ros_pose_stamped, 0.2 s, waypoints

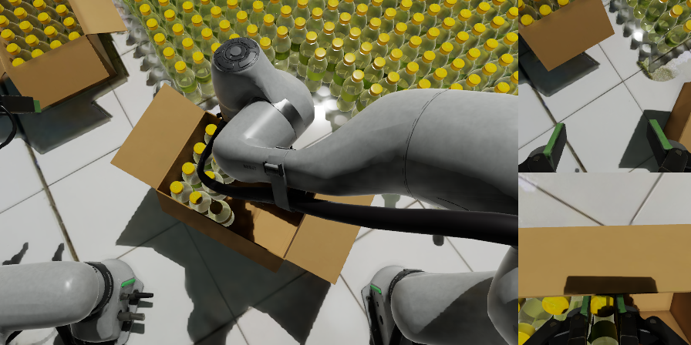R 339 5 179, -4 0 -100, -45 -90 2, 30. L 343 445 370, 44 -2 -90, 3 -100 4, 90. Camera 57 -47 925, 28 3 -96, 2 -100 -3
right_pose: {position: {x: 0.3394, y: 0.0048, z: 0.1786}, orientation: {x: 0.973, y: -0.229, z: -0.021, w: 0.004}}
right_gripper: {position: 0.0299}
left_pose: {position: {x: 0.3432, y: 0.4454, z: 0.3700}, orientation: {x: 0.974, y: 0.021, z: 0.226, w: 0.015}}
left_gripper: {position: 0.0903}

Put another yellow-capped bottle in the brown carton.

right_pose: {position: {x: 0.3401, y: 0.0039, z: 0.1663}, orientation: {x: 0.973, y: -0.229, z: -0.003, w: 0.002}}
right_gripper: {position: 0.0002}
